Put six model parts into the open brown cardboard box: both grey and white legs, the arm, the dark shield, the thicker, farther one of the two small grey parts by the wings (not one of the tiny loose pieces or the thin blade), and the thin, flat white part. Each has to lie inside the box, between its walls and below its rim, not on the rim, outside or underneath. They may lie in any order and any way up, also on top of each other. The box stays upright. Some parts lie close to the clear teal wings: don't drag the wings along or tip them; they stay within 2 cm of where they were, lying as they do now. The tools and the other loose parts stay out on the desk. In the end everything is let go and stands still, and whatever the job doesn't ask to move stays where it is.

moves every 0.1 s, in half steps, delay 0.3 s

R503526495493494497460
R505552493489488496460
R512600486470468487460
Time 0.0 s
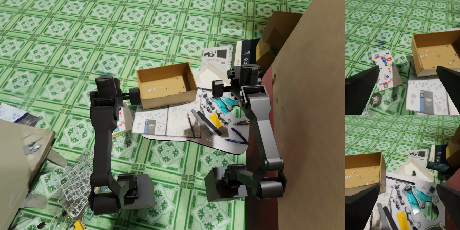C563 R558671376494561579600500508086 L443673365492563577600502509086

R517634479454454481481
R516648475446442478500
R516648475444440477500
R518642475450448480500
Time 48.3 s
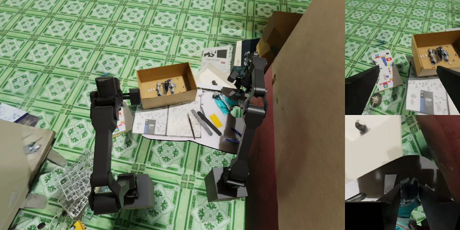C563 R594734406501600507579504438022 L443673365492563577600502509086

hold
hold
R488476500502498498490
R473454498506496497490
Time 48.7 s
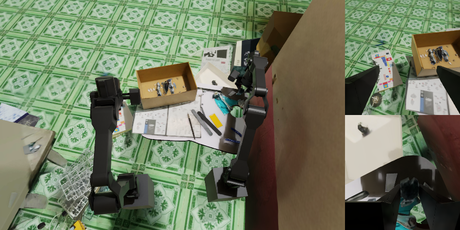C563 R595732406502600509579504438022 L443673365492563577600502509086

R429434497510486496490
R396428494512478496490
R371434494514468496490
R368440497517464495490
R366450497519460493490
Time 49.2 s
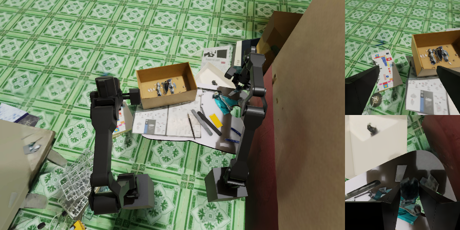C563 R585723406502599513582506443022 L443673365492563577600502509086

R364452497523456492490
R360460498523454492490
R358466500523454492490
R357476503521458493490
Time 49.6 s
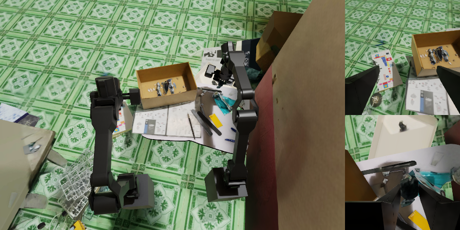C563 R558711405501597526594508468022 L443673365492563577600502509086

R355482503521458493490
R355494505521462495490
R356506509519466495490
R361530516514478498490
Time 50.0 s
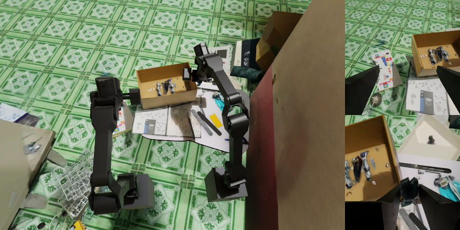C563 R528705405495592540600506500022 L443673365492563577600502509086

R368548521510488498490
R397580527504496499490
R424604532
R460600531
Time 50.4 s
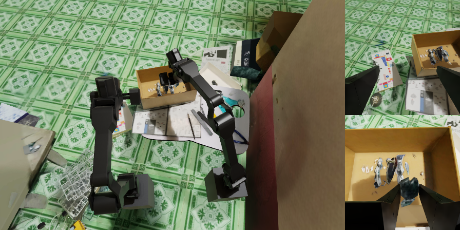C563 R500709407488587548598502521022 L443673365492563577600502509086

R483582523
R495550517
R498536512498500498490
R499520506498500498514
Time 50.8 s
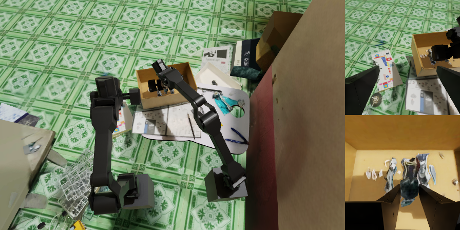C563 R486728412488587549598501521022 L443673365492563577600502509086

R500506502500500500514
R500502500500500500513
hold
hold
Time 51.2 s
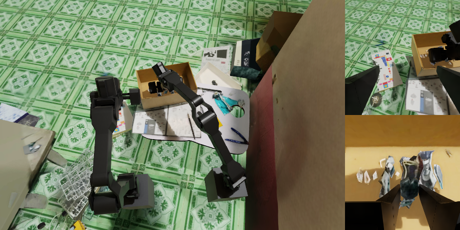C563 R486735414489587548598501521030 L443673365492563577600502509086

hold
hold
hold
hold
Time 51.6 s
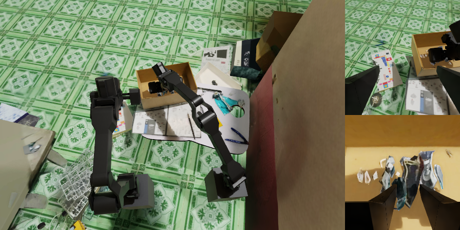C563 R486734414489587548598501521035 L443673365492563577600502509086

R501482496502498500500
R503464491
R505426481505500503515
R508398472509500507515
R507390470509500507507
R508396472507500505500
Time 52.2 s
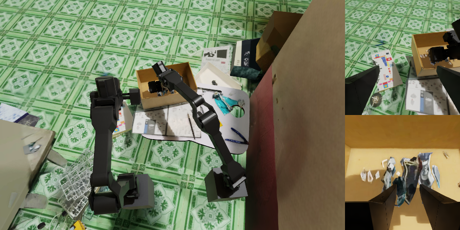C563 R486730413488587549598501522039 L443673365492563577600502509086

R507426481505502503500
R504450487
R501480494
R502492498
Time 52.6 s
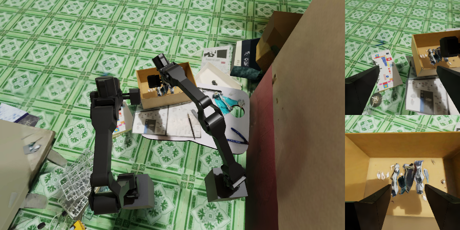C563 R488709408485583553597503522050 L443673365492563577600502509086

hold
hold
hold
hold
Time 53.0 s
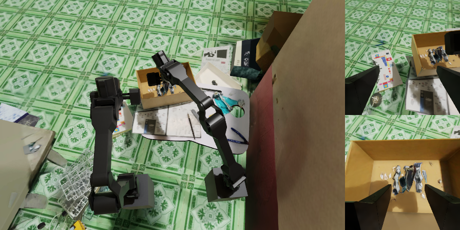C563 R488704407485583554598504522050 L443673365492563577600502509086

hold
hold
hold
hold
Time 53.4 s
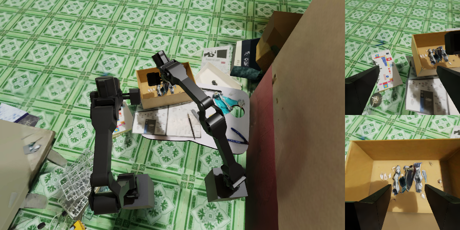C563 R488705407485583554598504522050 L443673365492563577600502509086

hold
hold
hold
hold
